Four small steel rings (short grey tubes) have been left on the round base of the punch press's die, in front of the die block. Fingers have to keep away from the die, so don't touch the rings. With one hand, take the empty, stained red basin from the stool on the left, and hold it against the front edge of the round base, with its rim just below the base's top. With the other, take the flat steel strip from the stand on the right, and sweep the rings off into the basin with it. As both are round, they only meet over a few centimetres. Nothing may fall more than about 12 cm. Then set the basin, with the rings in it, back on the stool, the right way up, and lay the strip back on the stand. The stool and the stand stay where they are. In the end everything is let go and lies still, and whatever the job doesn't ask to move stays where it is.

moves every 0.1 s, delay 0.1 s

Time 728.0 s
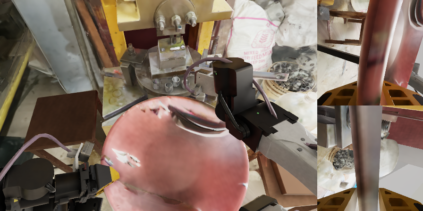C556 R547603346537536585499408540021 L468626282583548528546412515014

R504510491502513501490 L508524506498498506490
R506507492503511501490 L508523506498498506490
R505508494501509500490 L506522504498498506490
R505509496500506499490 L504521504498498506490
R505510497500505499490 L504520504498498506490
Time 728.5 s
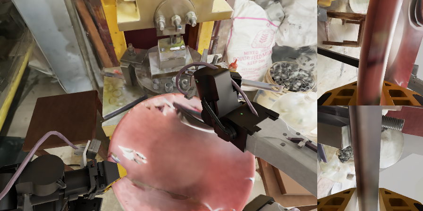C556 R546605344544536582504408538021 L471626284583548529546412515014

R504510497500503499490 L505518505498498506490
R504513497499503498490 L502516503498498505490
R504517496498502498490 L499513502498498504490
R504519495497502497490 L498509502499498503490
R505518494496502497490 L498509502499498503490
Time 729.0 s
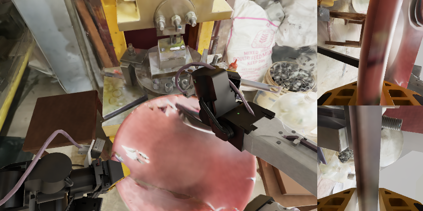C556 R546606345545534582506407535021 L473627284581551528548414516014

R505516494497502497490 L498509502499498503490
R505514495497502497490 L498509502499498503490
R505514494497502497490 L498508502499498503490
R505514494497502497490 L498508502499498502490
R505511496497501497490 L498507502
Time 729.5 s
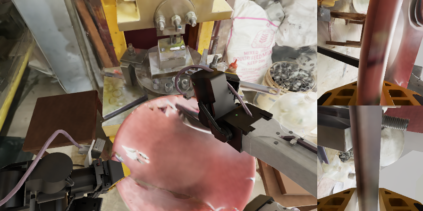C556 R546608344547535581505407537021 L473627285581551529549414516014

R503506498 L498507501
R502502499 L499507501
R502501499 L499506501
L499506501
L499506500
